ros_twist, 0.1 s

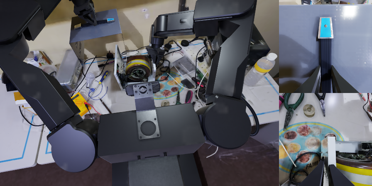R 491 -76 128, -49 21 -85, 7 98 20, 6. L 613 171 330, 2 -23 -97, -100 -9 0, 18. Base. Camera -26 1 697, 54 2 -84, -10 -99 -9

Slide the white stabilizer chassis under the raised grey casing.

right_twist: {linear: {x: 0.042, y: -0.008, z: -0.002}, angular: {x: 0.02, y: -0.04, z: -0.04}}
right_gripper: {position: 0.000}
left_twist: {linear: {x: 0.000, y: 0.000, z: 0.000}, angular: {x: 0.00, y: 0.00, z: 0.00}}
left_gripper: {position: 0.000}
cmd_vel: {linear: {x: 0.000, y: 0.000}, angular: {z: 0.00}}
